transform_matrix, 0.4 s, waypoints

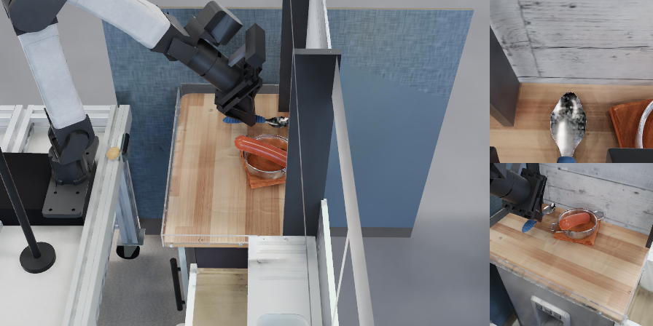R 328 122 30, 72 -1 -69, 0 -100 1, 18. Camera 329 -830 881, -1 70 -72, 100 1 0
matrix: 0.691 -0.002 0.722 0.328 0.004 -1.000 -0.007 0.122 0.722 0.008 -0.691 0.030; gripper: 0.018

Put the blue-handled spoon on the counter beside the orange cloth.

matrix: 0.685 -0.008 0.728 0.324 0.001 -1.000 -0.013 0.121 0.728 0.010 -0.685 0.008; gripper: 0.008
